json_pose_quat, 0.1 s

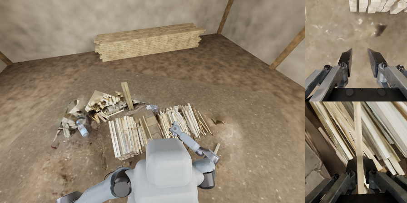R 514 -184 161, 38 1 -93, -35 -92 -15, 12. L 144 369 111, 40 13 -91, 29 -96 0, 29. Camera -67 44 1472, 63 -2 -78, -7 -100 -3
{"right": {"position": [0.514, -0.184, 0.161], "rotation": [0.041, -0.963, 0.190, -0.188], "gripper": 0.012}, "left": {"position": [0.144, 0.369, 0.111], "rotation": [0.034, -0.966, -0.142, -0.214], "gripper": 0.029}}

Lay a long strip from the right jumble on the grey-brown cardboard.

{"right": {"position": [0.536, -0.154, 0.162], "rotation": [0.054, -0.970, 0.149, -0.185], "gripper": 0.000}, "left": {"gripper": 0.030}}
